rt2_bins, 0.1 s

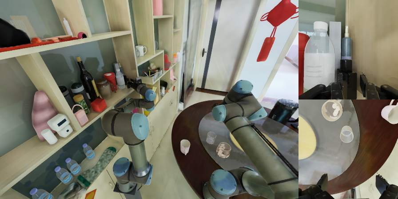R 374 -359 411, 45 1 -89, 0 100 1, 88. L 546 359 580, 67 73 9, 74 -68 0, 35. Camera -357 -14 996, 81 19 -55, 17 -98 -9

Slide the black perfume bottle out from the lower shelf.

0 128 128 128 128 128 128 0 128 129 128 128 128 129 153
